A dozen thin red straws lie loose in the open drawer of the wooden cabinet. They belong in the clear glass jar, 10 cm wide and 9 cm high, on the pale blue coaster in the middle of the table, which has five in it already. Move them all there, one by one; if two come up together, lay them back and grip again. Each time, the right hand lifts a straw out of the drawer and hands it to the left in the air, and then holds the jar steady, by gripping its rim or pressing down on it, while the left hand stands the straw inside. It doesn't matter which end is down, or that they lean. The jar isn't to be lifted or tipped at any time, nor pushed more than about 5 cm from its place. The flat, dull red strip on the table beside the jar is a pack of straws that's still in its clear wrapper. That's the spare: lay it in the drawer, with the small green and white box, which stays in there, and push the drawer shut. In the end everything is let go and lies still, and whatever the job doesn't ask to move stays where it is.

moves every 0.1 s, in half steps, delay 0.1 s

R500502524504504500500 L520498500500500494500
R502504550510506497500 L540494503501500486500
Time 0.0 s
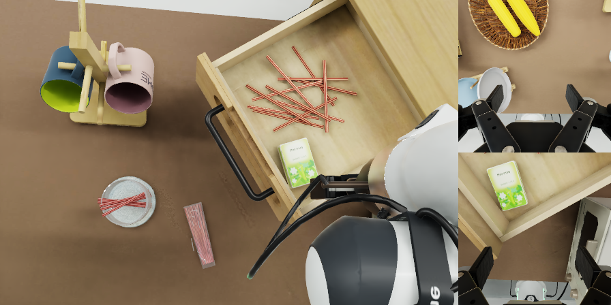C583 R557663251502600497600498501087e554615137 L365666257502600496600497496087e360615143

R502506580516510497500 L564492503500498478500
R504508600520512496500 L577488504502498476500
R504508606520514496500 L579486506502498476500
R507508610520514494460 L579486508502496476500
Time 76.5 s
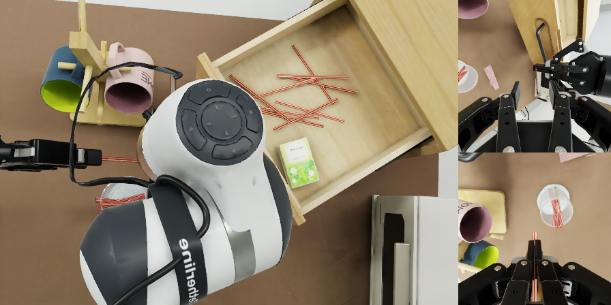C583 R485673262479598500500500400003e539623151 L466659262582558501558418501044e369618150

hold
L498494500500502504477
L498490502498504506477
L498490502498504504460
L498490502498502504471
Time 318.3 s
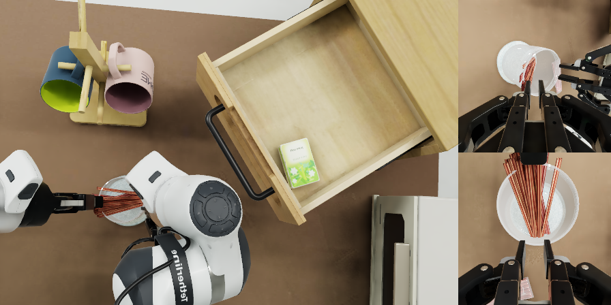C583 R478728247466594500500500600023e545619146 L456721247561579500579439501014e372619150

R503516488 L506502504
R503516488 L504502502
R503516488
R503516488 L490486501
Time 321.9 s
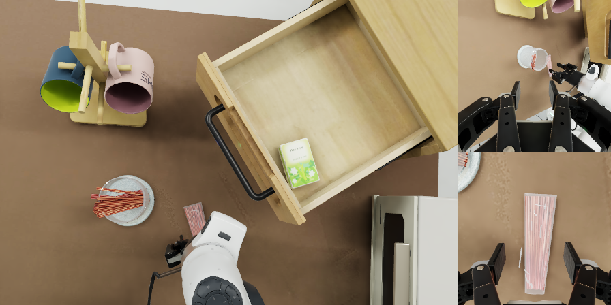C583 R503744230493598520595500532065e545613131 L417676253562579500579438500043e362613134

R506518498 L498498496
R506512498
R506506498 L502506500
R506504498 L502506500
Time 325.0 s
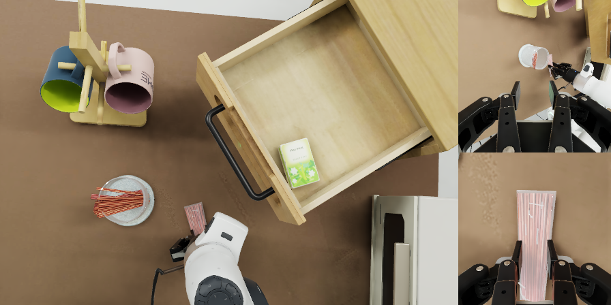C583 R504751230493598520596501529029e545614135 L417676252561579500579439501043e362613134

R493360493
R493332491
R495320486
R495318482
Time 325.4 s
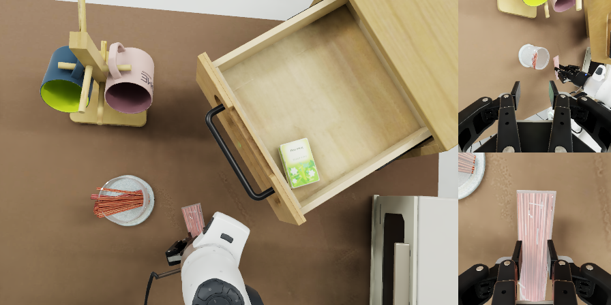C583 R503732230493598519596501528029e545611122 L417676252561579500579439501043e362613134

R492322481
R490326479
R490330481
R490332481
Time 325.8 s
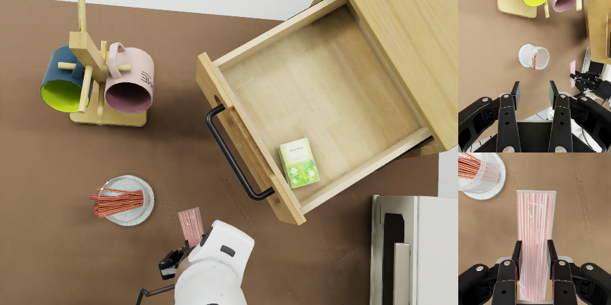C583 R502710228494598520596500528029e546610109 L417676252561579500579439501043e362613134

R491332483500494500490
R491332487498494500490
R493332489498494500490
R506334504498494500490
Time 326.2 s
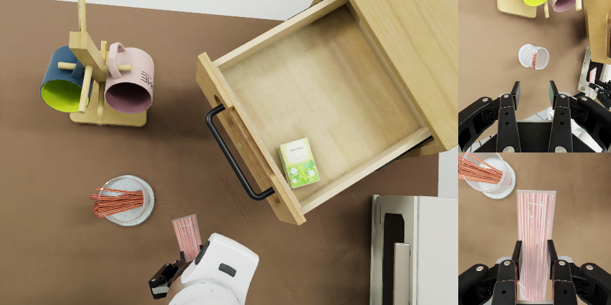C583 R500683226495598521596499529029e547610101 L417676252562579500579438501043e362613134

R520338519498494500490
R537374539496494500490
R552406554496494500490
R562434569496494500490
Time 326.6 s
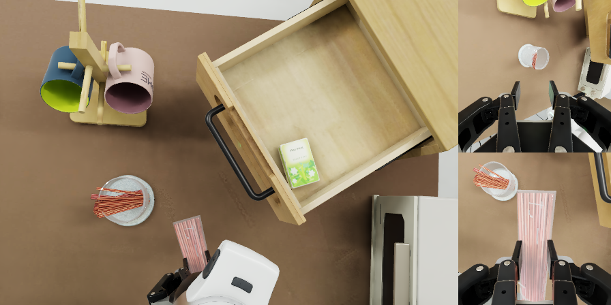C583 R503664227494597522596500530029e548610101 L417676252562579500579438501043e362613134

R549462558496494498490
R551476562496494498490
R555482564496494496490
R566482569498494496490
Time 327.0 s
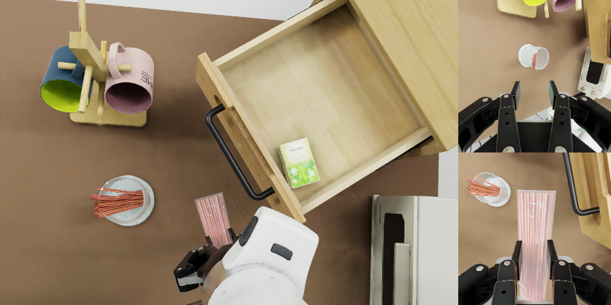C583 R510659236492597521595501530029e548609108 L417676252562579500579438501043e362613134

R557482558498496496490
R559484560498496496490
R563486563498494496490
R570486569498494494490
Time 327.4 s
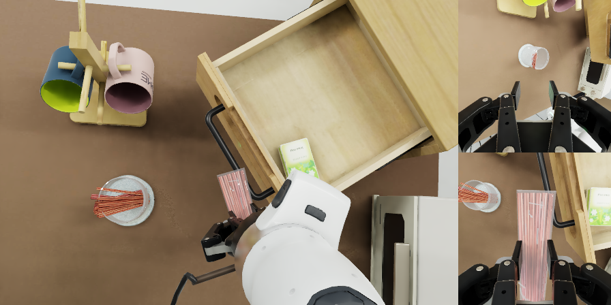C583 R518659244492598520595502531029e549610115 L417676252562579500579438501043e362613134

R559486558498494494490
R561486559498494496490
R563486563498494496490
R572484571498496496490
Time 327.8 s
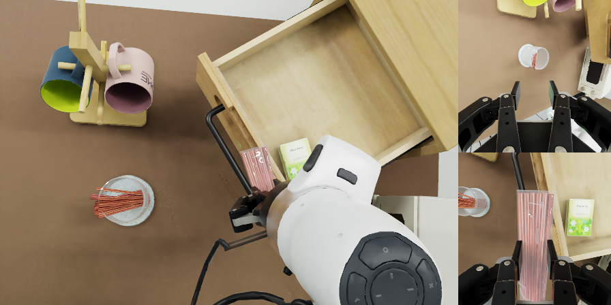C583 R527659253492598520595502532029e550611123 L417676252562579500579438501043e362613134

R561486557498496496490
R561488561498496496490
R563488565500494496490
R572486571500494496490
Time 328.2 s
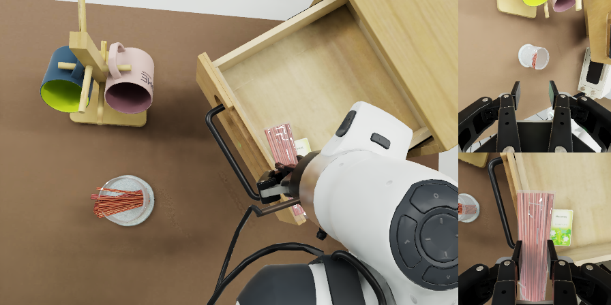C583 R534659261492598520595502531029e551612130 L417676252562579500579438501043e362613134

R561486557498494496490
R563494561498496496490
R563500565498494496490
R568504573500494496490
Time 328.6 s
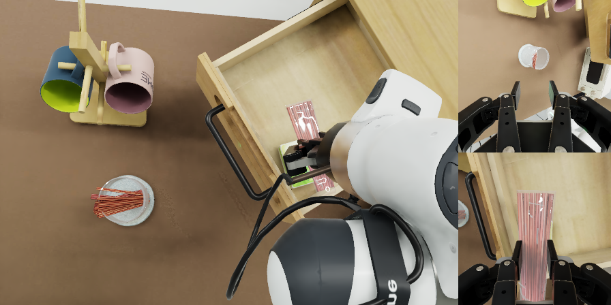C583 R542660269492598520595501532029e552615138 L417676252562579500579438501043e362613134

R557502560498494496490
R553518558
R549532558
R549544562
